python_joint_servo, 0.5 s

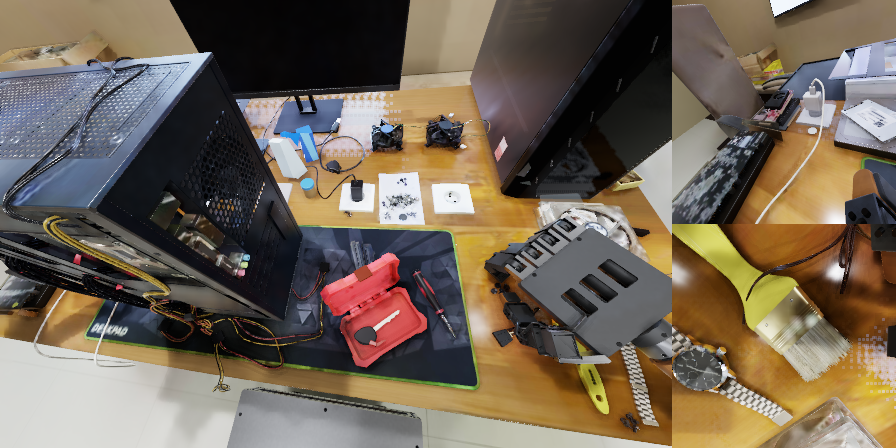R joints 102 -40 36 79 -117 -44 -27, 461 -370 9, 20 2 -98, -97 -12 -20, 14, tips -98 -81 141, -91 -106 141, -55 -105 135, -37 -90 42, -19 -109 35. L joints -62 -59 -140 114 -111 -59 -65, 510 471 113, 53 48 -70, 82 -51 27, 97, tips -95 63 157, -137 165 150, -113 186 147, -37 90 43, -19 109 34. Camera 283 -124 499, 51 17 -84, 12 -98 -12
right.servo_j([1.774, -0.704, 0.632, 1.381, -2.036, -0.760, -0.475])
right.gripper.move(0.014)
right.move_thumb(-0.098, -0.081, 0.141)
right.move_index(-0.091, -0.106, 0.141)
right.move_middle(-0.055, -0.105, 0.135)
right.move_ring(-0.037, -0.090, 0.042)
right.move_little(-0.019, -0.109, 0.035)
left.servo_j([-1.077, -1.025, -2.448, 1.998, -1.931, -1.036, -1.128])
left.gripper.move(0.097)
left.move_thumb(-0.095, 0.063, 0.157)
left.move_index(-0.137, 0.165, 0.150)
left.move_middle(-0.113, 0.186, 0.147)
left.move_ring(-0.037, 0.090, 0.043)
left.move_little(-0.019, 0.109, 0.034)

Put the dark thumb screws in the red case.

right.gripper.move(0.021)
right.move_index(-0.092, -0.108, 0.143)
right.move_middle(-0.061, -0.115, 0.141)
left.gripper.move(0.096)
left.move_thumb(-0.095, 0.064, 0.157)
left.move_ring(-0.037, 0.091, 0.043)
